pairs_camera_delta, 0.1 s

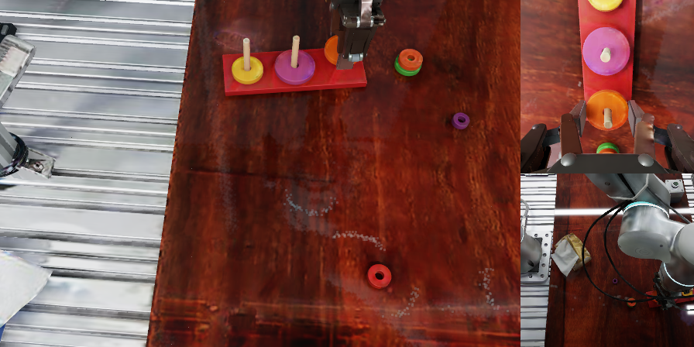R 101 -158 649, -1 46 89, -7 -89 45, 45. Camera 557, 1 -45 -89

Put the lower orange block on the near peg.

position x=+0 y=+2 z=+4 rotation rx=-0.1 ry=+0.0 rz=+0.1 grip=-40
